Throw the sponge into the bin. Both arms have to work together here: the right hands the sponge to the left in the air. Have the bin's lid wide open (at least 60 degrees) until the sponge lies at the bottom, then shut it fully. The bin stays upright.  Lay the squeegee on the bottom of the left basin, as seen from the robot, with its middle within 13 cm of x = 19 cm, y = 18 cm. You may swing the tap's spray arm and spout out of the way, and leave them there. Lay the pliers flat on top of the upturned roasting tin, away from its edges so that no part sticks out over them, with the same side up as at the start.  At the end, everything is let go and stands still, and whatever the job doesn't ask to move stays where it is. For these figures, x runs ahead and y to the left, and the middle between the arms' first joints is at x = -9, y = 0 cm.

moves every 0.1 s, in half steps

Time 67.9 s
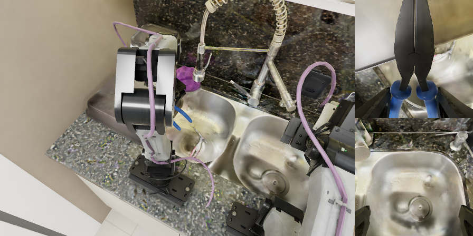C555 R588631329533571563589500454090 L490653370501600497575502566044

L429506557503478501490
L427506558503480501490
L426508556503480501490
L425508555503480501490
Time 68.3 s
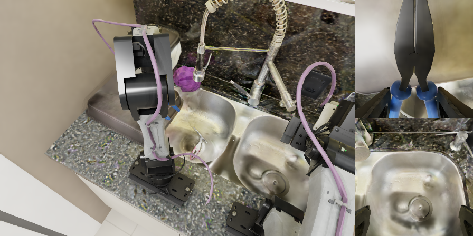C555 R588631329533571563589500454090 L478653378501600497565501576044

L423510551501480502490
L423510551501480502490
L424510548501480502490
L430512543501482502490
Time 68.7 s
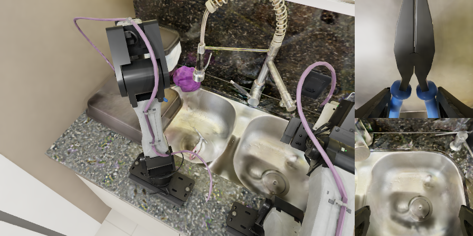C555 R588631329533571563589500454090 L466654386501600498555501583044

L446512530501486502490
L460524519498490501490
L469532515498492501490
L472536515498494501490
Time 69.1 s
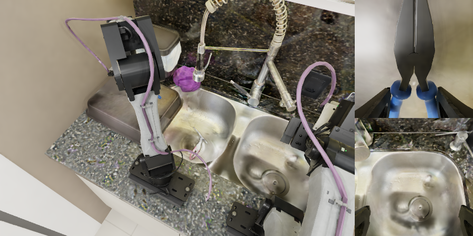C555 R588631329533571563589500454090 L461656389502600497550502586044

L475532516501494502490
L480528513
L486526512
L489528508
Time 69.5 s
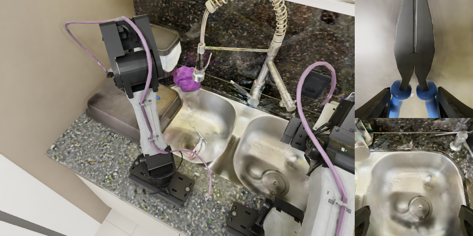C555 R588631329533571563589500454090 L459659391501600499549501587044

L490534503
L492538498
L493538492
L495534491
